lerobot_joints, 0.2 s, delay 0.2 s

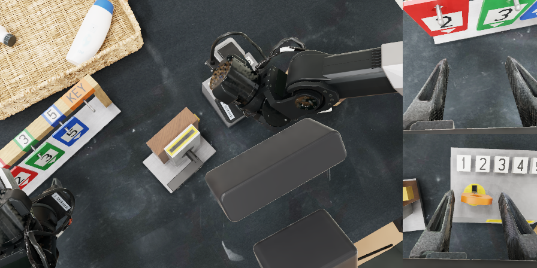R joints 49 100 -86 29 -37 27, 375 -93 102, 51 4 -86, 9 -100 0, 50. L joints -4 71 -55 8 7 -8, 373 305 122, 61 1 -79, 9 -99 6, 61. Camera 199 76 817, 18 -10 -98, -49 -87 0
{"right_j1.pos": 49.5, "right_j2.pos": 100.2, "right_j3.pos": -85.5, "right_j4.pos": 29.2, "right_j5.pos": -37.5, "right_j6.pos": 26.8, "right_grip.pos": 53, "left_j1.pos": -3.8, "left_j2.pos": 71.4, "left_j3.pos": -55.0, "left_j4.pos": 8.1, "left_j5.pos": 7.3, "left_j6.pos": -7.8, "left_grip.pos": 65}

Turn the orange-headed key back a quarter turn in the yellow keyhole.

{"right_j1.pos": 49.2, "right_j2.pos": 100.5, "right_j3.pos": -85.4, "right_j4.pos": 29.0, "right_j5.pos": -37.2, "right_j6.pos": 26.5, "right_grip.pos": 0, "left_j1.pos": -3.8, "left_j2.pos": 71.4, "left_j3.pos": -55.0, "left_j4.pos": 8.1, "left_j5.pos": 7.3, "left_j6.pos": -7.8, "left_grip.pos": 64}
